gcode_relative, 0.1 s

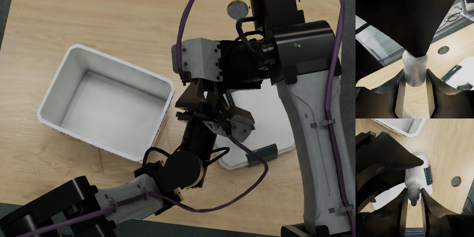R 353 -60 238, 6 56 -82, 96 20 21, 19. L 357 -37 183, 98 -17 12, -9 -87 -48, 30. Camera 99 -13 949, 23 3 -97, 12 -99 0

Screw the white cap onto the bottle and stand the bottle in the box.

T1 G91 G1 X0.0 Y0.0 Z0.0 A0.5 B4.0 C-8.0 S0.0
T2 G91 G1 X0.1 Y-0.4 Z-0.1 A0.0 B0.0 C0.0 S0.0
